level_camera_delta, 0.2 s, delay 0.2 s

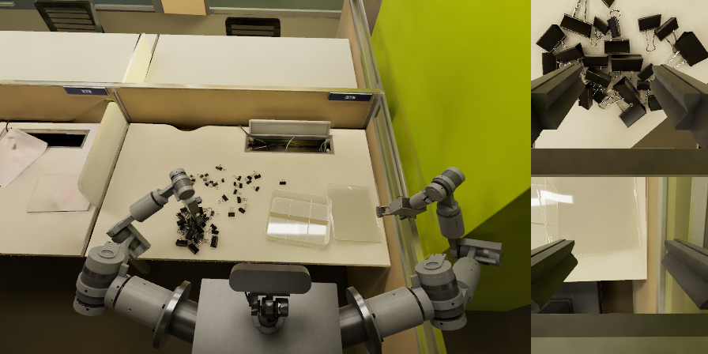R 506 1165 562, -2 97 24, 100 4 -7, 74. L -308 1326 634, 0 100 0, 60 0 -80, 61. Camera 1437, 1 84 54, 100 -1 0

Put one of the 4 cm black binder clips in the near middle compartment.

R500500500500500500500 L514551515500495500489
